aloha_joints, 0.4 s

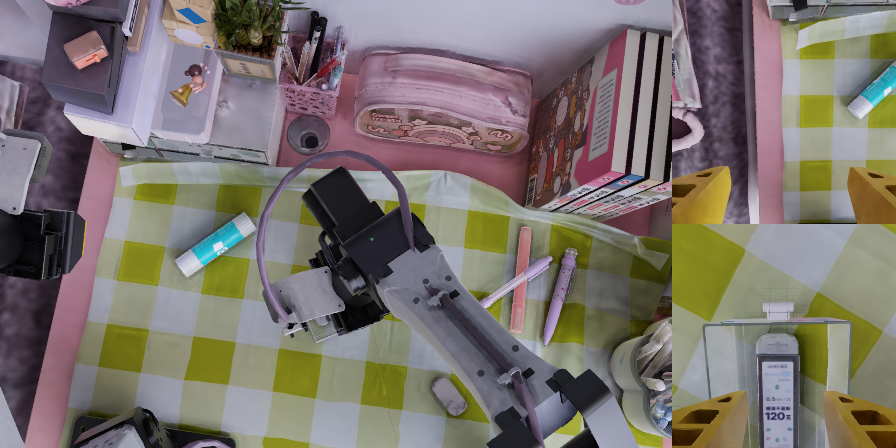R joints 43 104 71 -54 -16 -77, 217 34 56, -15 25 -96, 86 51 0, 37. L joints 34 74 79 -80 11 33, 224 342 222, 32 -1 -95, -1 -100 1, 60. Camera 106 16 955, 22 3 -97, 14 -99 0
[0.585, 1.292, 1.387, -1.402, 0.192, 0.571, 0.64, 0.744, 1.815, 1.243, -0.939, -0.283, -1.350, 0.40]

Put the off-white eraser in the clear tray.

[0.585, 1.292, 1.387, -1.402, 0.192, 0.571, 0.63, 0.732, 1.533, 1.040, -0.863, -0.230, -1.057, 0.39]
